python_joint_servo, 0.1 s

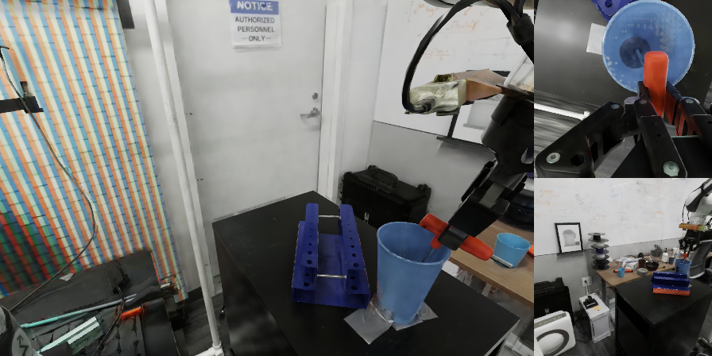R joints -21 15 -2 -111 13 116 45, 537 -172 166, -8 26 -96, 96 27 -1, 18. Camera 219 -297 373, 42 81 -42, 88 -48 -4
arm.servo_j([-0.358, 0.258, -0.038, -1.937, 0.230, 2.018, 0.778])
arm.gripper.move(0.018)

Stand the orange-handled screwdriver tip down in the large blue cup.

arm.servo_j([-0.354, 0.238, -0.036, -1.969, 0.230, 2.044, 0.778])
arm.gripper.move(0.000)
